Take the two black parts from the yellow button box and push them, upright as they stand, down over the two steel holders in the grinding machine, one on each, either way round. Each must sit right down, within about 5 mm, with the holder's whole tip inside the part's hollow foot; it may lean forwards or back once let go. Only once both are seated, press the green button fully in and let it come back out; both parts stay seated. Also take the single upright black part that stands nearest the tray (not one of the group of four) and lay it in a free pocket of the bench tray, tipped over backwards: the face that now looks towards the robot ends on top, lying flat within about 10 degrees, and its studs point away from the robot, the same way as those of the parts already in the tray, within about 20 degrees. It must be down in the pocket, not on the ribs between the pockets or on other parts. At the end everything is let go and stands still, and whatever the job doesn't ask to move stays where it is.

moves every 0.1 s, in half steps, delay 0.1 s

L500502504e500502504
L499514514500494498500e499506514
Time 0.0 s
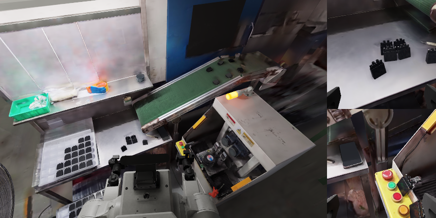C549 R541791395494536593600502506089e544783236 L416793387493536593600503506089e431782230

L500528530502488496500e496512526
L503540546504486494500e494518542
L503548556504482494500e491522554
L503552560504478496500e488522563
L504558562502476496500e488522569
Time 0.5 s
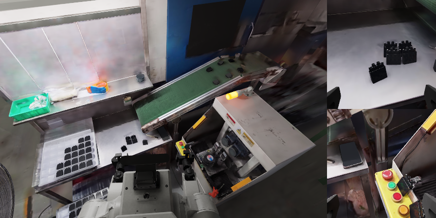C549 R541791395494536593600502506089e544783236 L417802397481533592598500520089e429786238

L502562562500474496500e486522575
L501564558500472496500e485520579
L499564552498472498500e486516577
L495562544496472500500e486514575
L492558536496474500500e486510569
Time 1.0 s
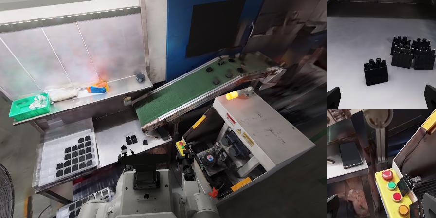C549 R541791395494536593600502506089e544783236 L419818409460535585590498543089e426790254

L490548527496476502500e488508561
L489540519496478502500e491504552
L489532513496484502500e492502540
L492520508498490500500e495502524
L492510504e497500512
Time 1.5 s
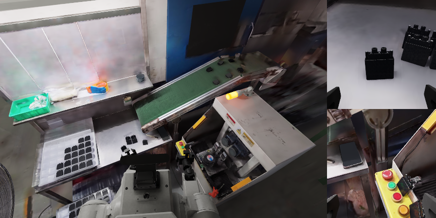C549 R541791395494536593600502506089e544783236 L418827413448537577583501556089e423791265

L494506502
L496506500
L496506500
L496504500
L498502500
hold
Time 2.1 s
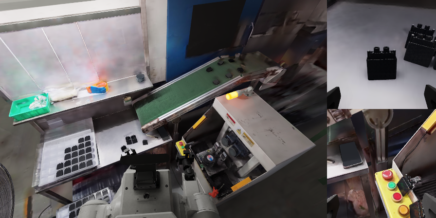C549 R541791395494536593600502506089e544783237 L417827413447537576582501557089e423791266

hold
R516512503494500506500
R532526506485498511500
R549538511479500515500
R553542513477498519500
R535526512485498511500
